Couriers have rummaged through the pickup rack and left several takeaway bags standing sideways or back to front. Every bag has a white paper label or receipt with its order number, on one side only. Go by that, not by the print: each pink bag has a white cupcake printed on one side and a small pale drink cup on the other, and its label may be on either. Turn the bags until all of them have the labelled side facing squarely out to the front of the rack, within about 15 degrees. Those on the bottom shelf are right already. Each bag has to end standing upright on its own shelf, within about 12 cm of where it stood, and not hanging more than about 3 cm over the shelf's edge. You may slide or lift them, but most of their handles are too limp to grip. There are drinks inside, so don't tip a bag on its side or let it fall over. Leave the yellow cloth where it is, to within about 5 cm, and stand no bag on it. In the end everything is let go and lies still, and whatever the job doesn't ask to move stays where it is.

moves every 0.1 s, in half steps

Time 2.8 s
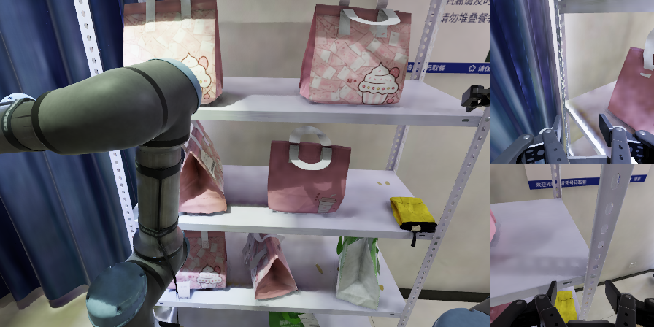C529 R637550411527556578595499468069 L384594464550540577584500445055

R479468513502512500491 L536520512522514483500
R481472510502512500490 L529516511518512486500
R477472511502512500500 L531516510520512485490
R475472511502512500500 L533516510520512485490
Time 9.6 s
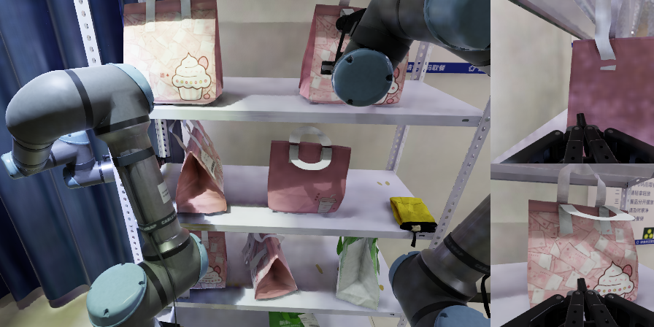C529 R559528423528509596596500472000 L432619480591500541541500409000

R460492501508496499500
R462492501506496499500
R466494500506496499500
R468494500506496499500
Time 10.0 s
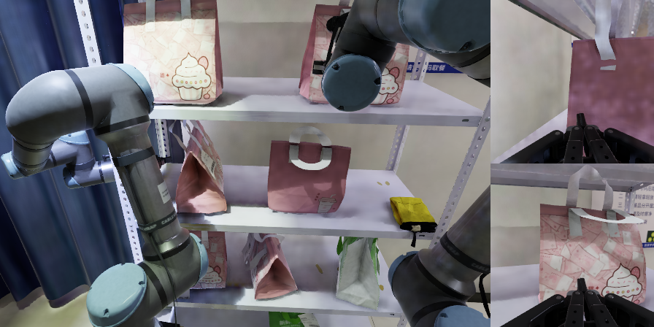C529 R555528423526506596596500474000 L432619480591500541541500409000

R470494500506496499500
R472494499506496499500
R474494499
R478496499
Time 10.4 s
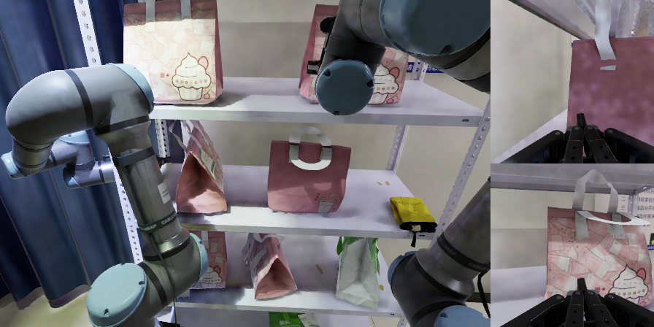C529 R551527423525504597597500475000 L432619480591500541541500409000

R480496498504498500500
R482496500
R482496500
R484496500502498500500
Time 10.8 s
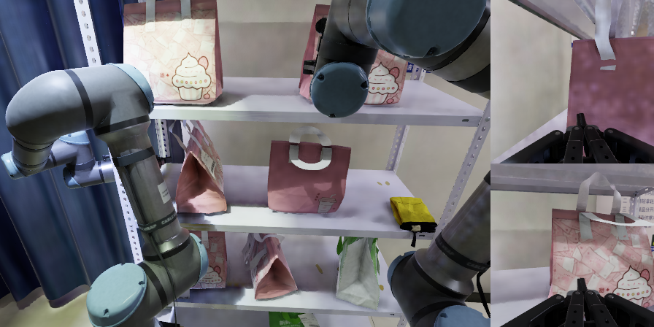C529 R549527423524503597597500476000 L432619480591500541541500409000

R486496500
R486498500502498500500
R488498499
R488498499
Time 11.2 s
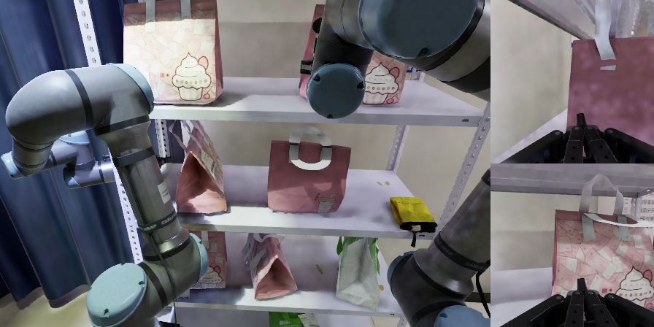C529 R548526423524502597597500476000 L432619480591500541541500409000

R490498499502498500500
R490498499
R490498499
R490498499
